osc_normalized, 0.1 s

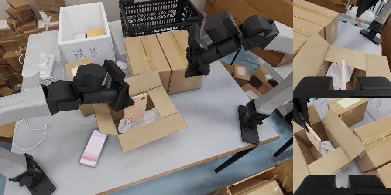R 142 -176 289, 29 65 -70, 91 -42 -1, 0. L 111 52 236, 21 -84 -50, -93 -33 16, 7. Camera -248 83 766, 56 -14 -81, -25 -97 0

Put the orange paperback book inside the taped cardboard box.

[0.000, 0.000, 0.000, 0.000, 0.000, 0.000, 1.00, 0.002, -0.018, -0.060, 0.029, 0.050, -0.010, 1.00]
